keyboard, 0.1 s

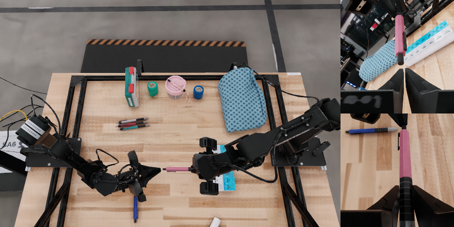R 72 859 196, -59 81 5, 4 -3 100, 13. L -57 898 199, 94 14 31, 13 69 -71, 0. Camera 1044, -1 90 43, 100 1 0

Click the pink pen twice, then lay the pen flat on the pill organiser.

R> x13 L> d1
